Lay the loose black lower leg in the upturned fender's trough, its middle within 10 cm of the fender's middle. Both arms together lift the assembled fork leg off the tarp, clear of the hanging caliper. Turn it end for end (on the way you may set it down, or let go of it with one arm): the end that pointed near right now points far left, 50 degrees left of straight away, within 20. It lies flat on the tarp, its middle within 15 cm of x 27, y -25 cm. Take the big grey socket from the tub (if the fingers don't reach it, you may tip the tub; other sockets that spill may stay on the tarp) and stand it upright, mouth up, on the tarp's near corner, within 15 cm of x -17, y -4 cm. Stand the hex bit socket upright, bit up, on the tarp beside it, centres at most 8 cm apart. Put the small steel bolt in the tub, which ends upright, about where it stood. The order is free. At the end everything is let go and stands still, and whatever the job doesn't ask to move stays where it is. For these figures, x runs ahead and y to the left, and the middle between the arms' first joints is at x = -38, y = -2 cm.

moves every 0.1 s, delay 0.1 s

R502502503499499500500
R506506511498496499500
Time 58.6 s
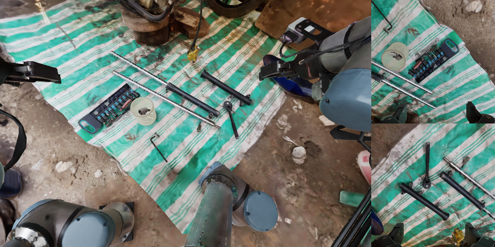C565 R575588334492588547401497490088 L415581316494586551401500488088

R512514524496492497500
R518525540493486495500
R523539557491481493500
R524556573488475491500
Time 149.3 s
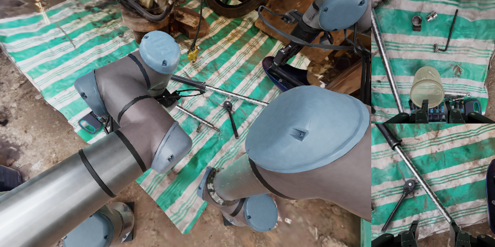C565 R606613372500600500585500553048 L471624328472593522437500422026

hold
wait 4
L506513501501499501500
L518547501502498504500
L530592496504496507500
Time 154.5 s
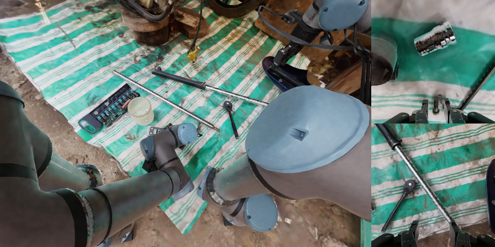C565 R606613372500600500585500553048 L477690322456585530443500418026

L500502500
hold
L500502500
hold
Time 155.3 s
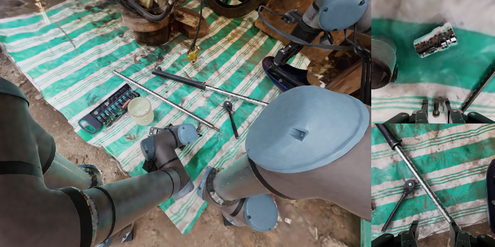C565 R606613372500600500585500553048 L477691322456585530443500418026

L500502500
hold
hold
L500502500
L500500500
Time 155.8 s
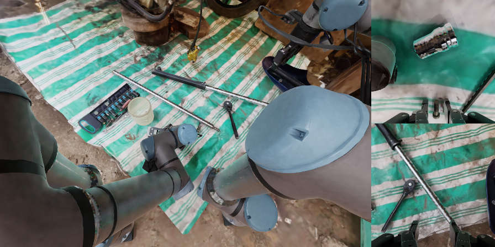C565 R606613372500600500585500553048 L477691322456585530443500418026

hold
L500499500
L500498499
L500497499
L500496499
L501496499
L501497500500500500474
L501497500500500500474
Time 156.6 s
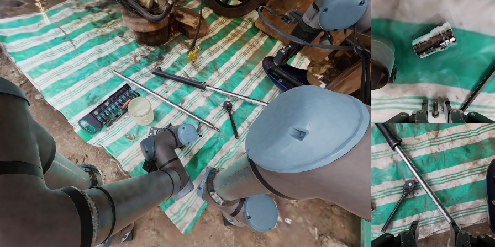C565 R606613372500600500585500553048 L477691321456585530443499418026

L501488500499500498474
L501478500497499497490
L501458500494499494486
L501442500491498492500
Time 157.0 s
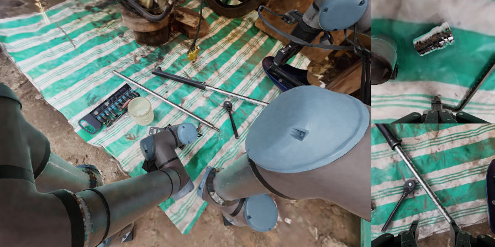C565 R606613372500600500585500553048 L477689321457586529443499418000

L501428500489498491500
L501420500487498489500
L498415502486498488500
L496413504486498487500
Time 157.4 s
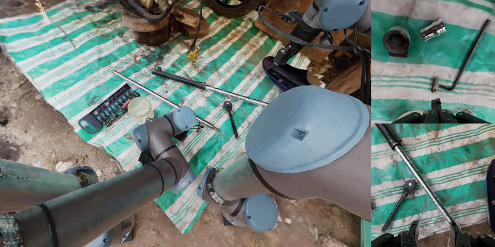C565 R606613372500600500585500553048 L477673321463590520445496417000

L486418515487499485500
L477424525489499482500
L468432536490500480500
L462439544492501478500
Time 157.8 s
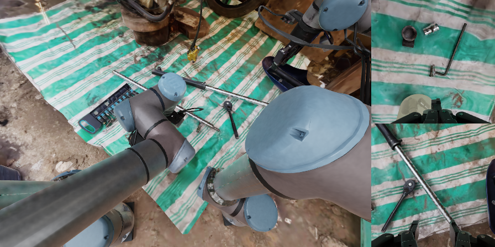C565 R606613372500600500585500553048 L475654324474596509445493417000

L458444549492501477500
L455447552493501477500
L465461541495501483500
L475473529497501488500
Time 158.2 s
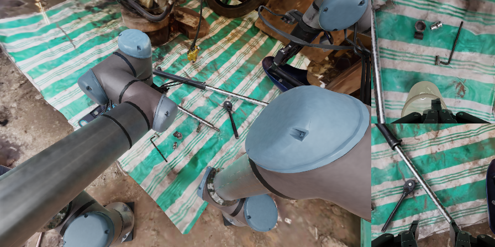C565 R606613372500600500585500553048 L466640335492600502444497417000

L485484517499501493500
L492492508499501497500
L496496504
L498498502
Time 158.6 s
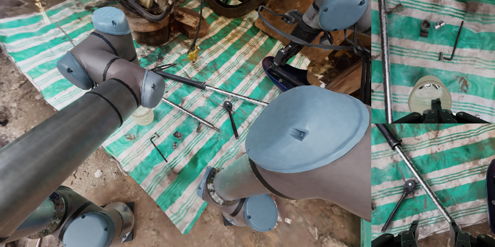C565 R606613372500600500585500553048 L461635341499600500443499418000

hold
hold
hold
hold
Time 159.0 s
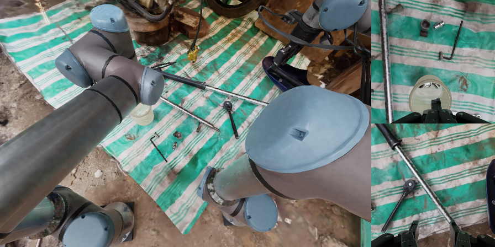C565 R606613372500600500585500553048 L461635341500600499443499418000

hold
L504504495
L507507492501500501500
L509509489501500502500
L511509487501500502514
L512510486500500503507
L513511485500500503507
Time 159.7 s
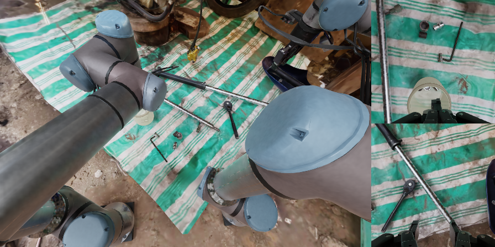C565 R606613372500600500585500553048 L463637339498600500443499418000

L514512484500500503507
L514512484500500503500
L514512484501501503500
L511510487
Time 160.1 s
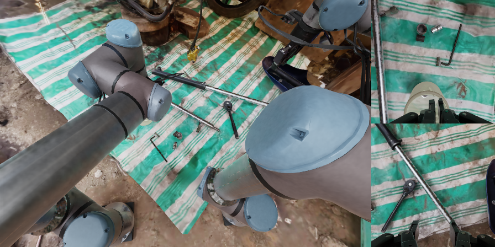C565 R606613372500600500585500553048 L466639335496600500443497418007

L511510487501501503506
L511510486500500503506
L512511485500500503506
L513512484500500503506
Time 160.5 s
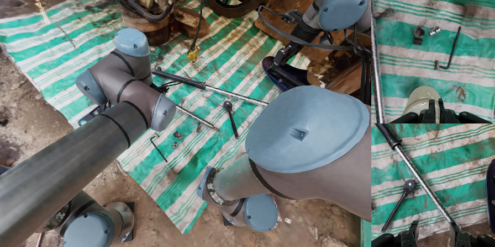C565 R606613372500600500585500553048 L469642332493600500442496419009

L514512484500500503500
L514512484500501503500
L514512484500501504500
L512510487500501503500
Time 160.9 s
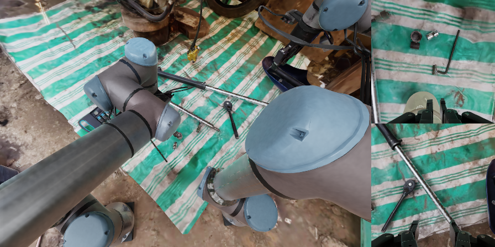C565 R606613372500600500585500553048 L472645328490600500442494419013

L511512488
L510514488501500502500
L510516488501500502500
L510517488
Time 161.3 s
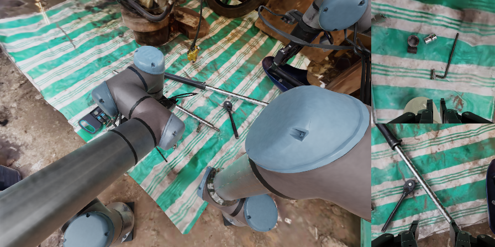C565 R606613372500600500585500553048 L475648325488599500442493419013

L510518488500500503500
L510519488
L510519488500500503500
L508516490
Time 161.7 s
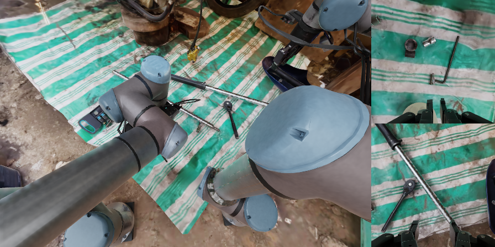C565 R606613372500600500585500553048 L477652322486599501442492419013

L506517492500500502505
L504519494500501501505
L503522496500501501505
L502524496500500501505
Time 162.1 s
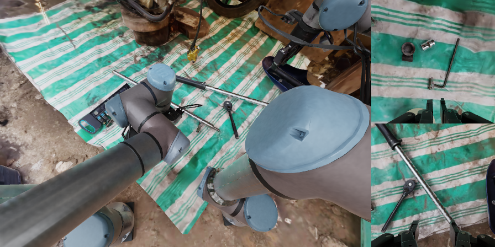C565 R606613372500600500585500553048 L479656320485599501442491419015

L502525497
L502525497
L502525497
L502520497
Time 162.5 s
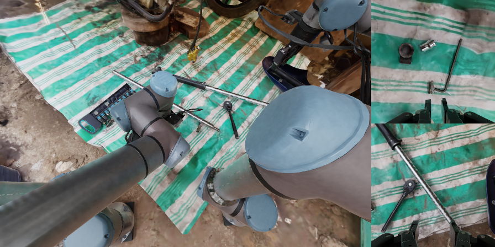C565 R606613372500600500585500553048 L479662320484599501442491419018

L501520498
L501521498
L500522499
L500522499
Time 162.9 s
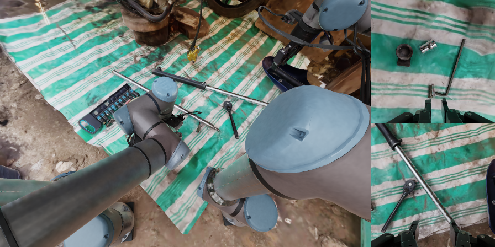C565 R606613372500600500585500553048 L480667319484599501442491419018

L500521499
L500519499
L500518500
L499516500
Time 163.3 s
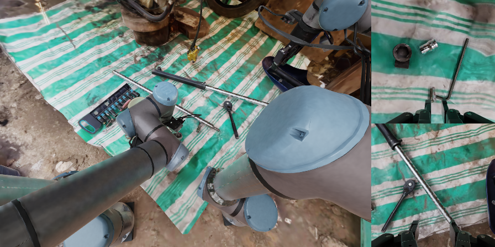C565 R606613372500600500585500553048 L480671319484599501442491419018

L499515500
L499513500
L499511500
L499510499
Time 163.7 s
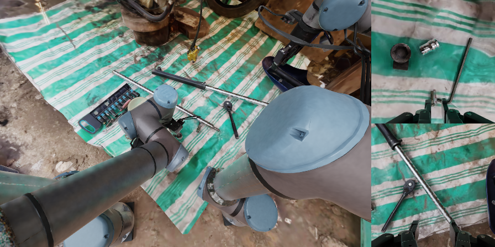C565 R606613372500600500585500553048 L480675319484599501442491419018

L499509499
L499509499
L499508500
L500508500
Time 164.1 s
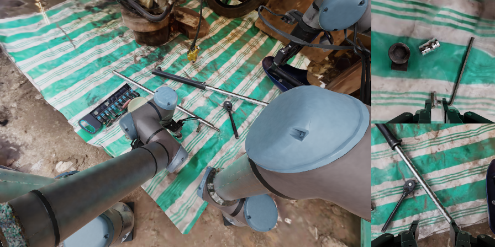C565 R606613372500600500585500553048 L480677319484599501442491419018

L500507500
L499506500
L499506500
L499505499
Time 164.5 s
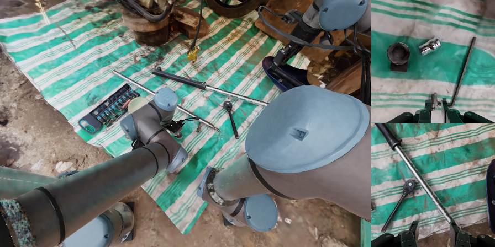C565 R606613372500600500585500553048 L480679319484599501442491419018

L499505499
L499505499
L499505500
L499505500
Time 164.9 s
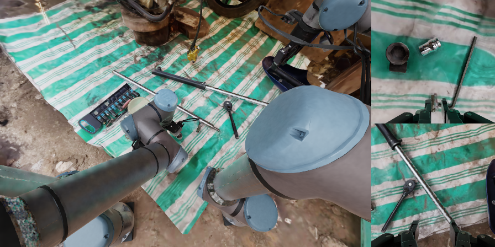C565 R606613372500600500585500553048 L480680319484599501442491419018

L499505500
L499505500
L499505500
L499505500
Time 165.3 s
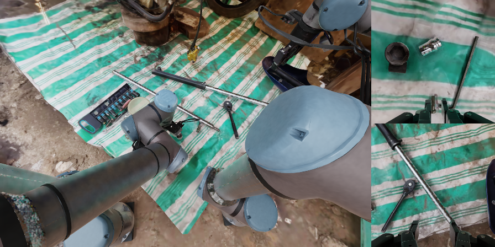C565 R606613372500600500585500553048 L480681319484599501442491419018

L499504500
L499503499
L499502499
hold
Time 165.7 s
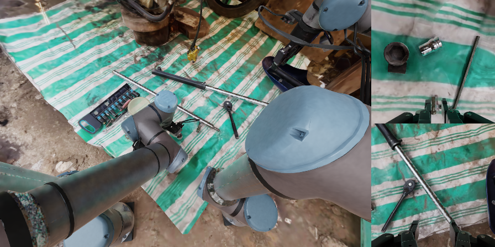C565 R606613372500600500585500553048 L480682319484599501442491419018

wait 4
L499508502
L497525505
L495533506
L495530505
L496521504
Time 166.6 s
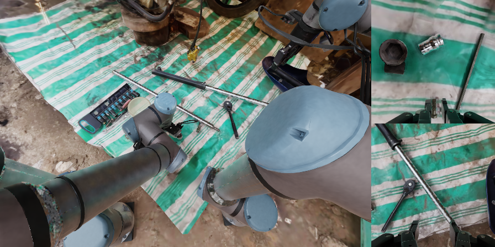C565 R606613372500600500585500553048 L479686320484599501442491419018

L498512502
L499506501
L500503501
L500501500
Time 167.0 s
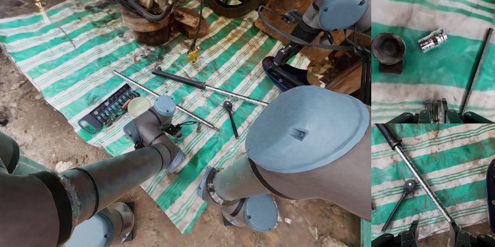C565 R606613372500600500585500553048 L478690320484599501442491419018

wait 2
L500500500
L500501500
hold
L500502500
hold
L500502500
hold
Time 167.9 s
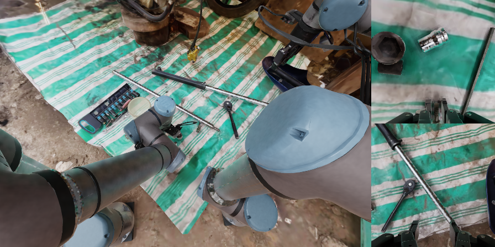C565 R606613372500600500585500553048 L478691320484599501442491419018

L500502500
hold
L500502500
L500502500
L500502500
L500502500
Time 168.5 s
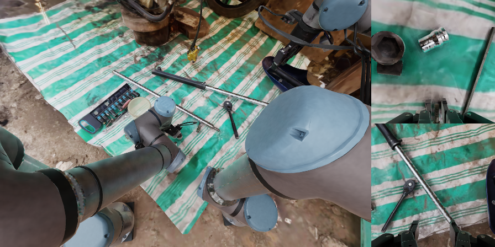C565 R606613372500600500585500553048 L478692320484599501442491419018

hold
L500502500
hold
L500500500
hold
L500499500
L500498499
L500497499
L500496499
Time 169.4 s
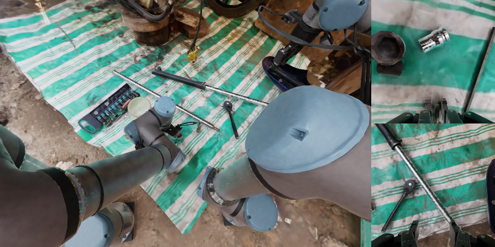C565 R606613372500600500585500553048 L478692320484599501442491419018

L501496499
L501497500500500500482
L501498500500500500482
L501498500500500500482
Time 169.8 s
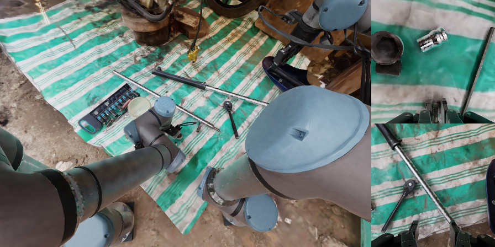C565 R606613372500600500585500553048 L478692320483599500442490419018

L502498501
L502498501501500499492
L501499501501500499492
L501499500500500500492
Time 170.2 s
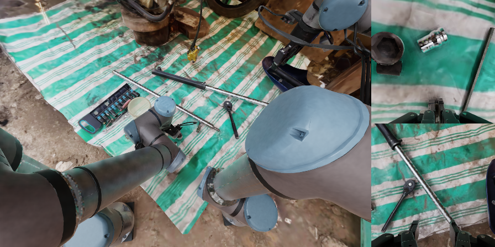C565 R606613372500600500585500553048 L478691320484599500442491419008

hold
hold
hold
hold
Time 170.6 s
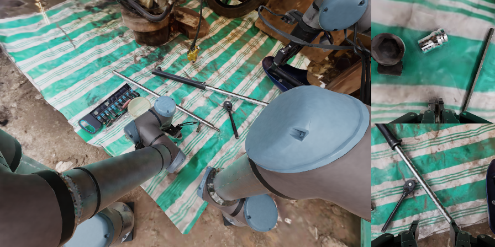C565 R606613372500600500585500553048 L479691320484599501442491419008

hold
L500497500
L500494500
L500479500
L501464500
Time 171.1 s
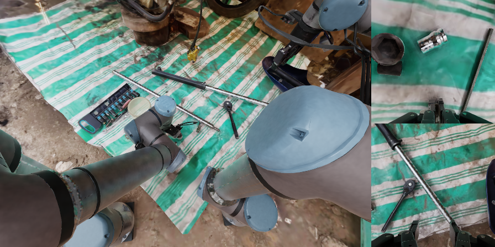C565 R606613372500600500585500553048 L478690320483599500442490419008

L501445500
L500431501
L499422501
L498417502
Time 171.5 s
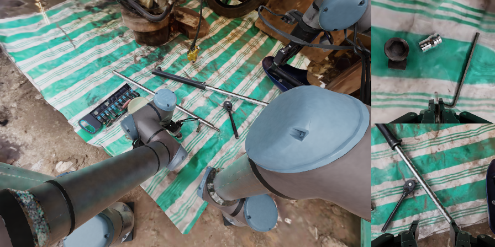C565 R606613372500600500585500553048 L479679320483599500442490419008

L491417510501500497492
L483420518500500495492
L473428530500500493492
L464436539500500491492
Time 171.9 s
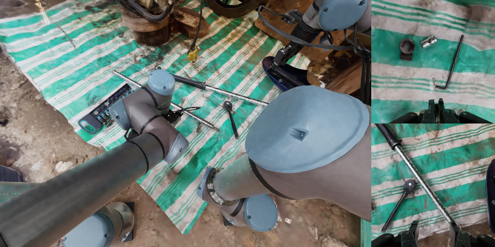C565 R606613372500600500585500553048 L477660322485599500442491419008

L458442546500499489492
L455446549500499488492
L459455545500499489492
L464463539500500491492
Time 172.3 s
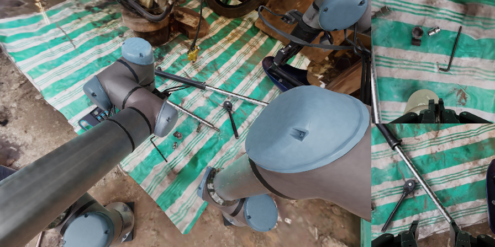C565 R606613372500600500585500553048 L468645333493600500442496419008

L475475527500500494492
L484485517500500496492
L491492509
L495496505
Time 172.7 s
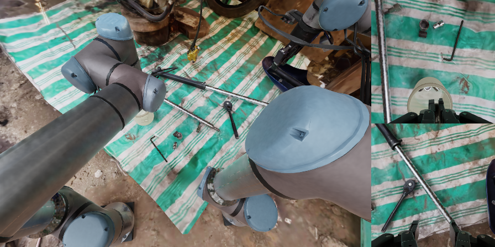C565 R606613372500600500585500553048 L462638340499600500442499419008

L497498502
L498500501
hold
hold
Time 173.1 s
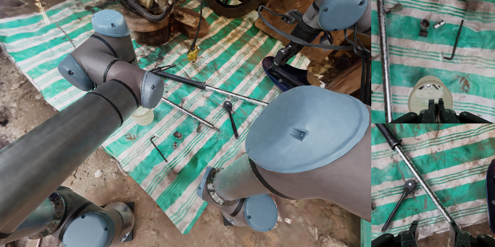C565 R606613372500600500585500553048 L461637341500600500442500419008

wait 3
L500509503
L499531510
L495560517
L490589521
L485606520
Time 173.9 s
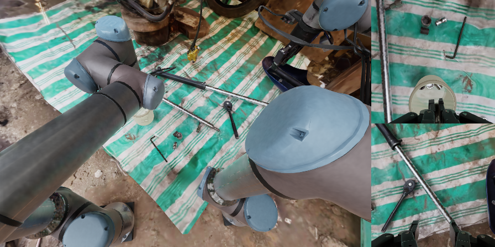C565 R606613372500600500585500553048 L461644343500600500442500419008

L482608515
L483590508
L487563503
L492538501
